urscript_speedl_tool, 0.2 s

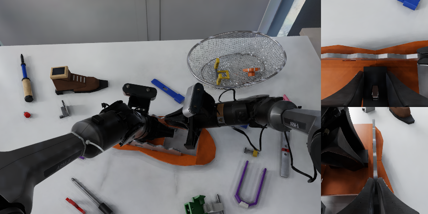R 26 585 354, -84 50 21, 24 0 97, 5. L -40 594 339, 11 87 48, 97 0 -24, 28. Camera 643, 0 83 56, 100 0 0

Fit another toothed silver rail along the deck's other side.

speedl(in_tool([-0.008, -0.001, -0.017, 0.00, 0.00, 0.00]), a=5) # right
rq_move(255) # right
speedl(in_tool([0.000, -0.011, 0.005, 0.02, 0.03, 0.06]), a=5) # left
rq_move(253) # left
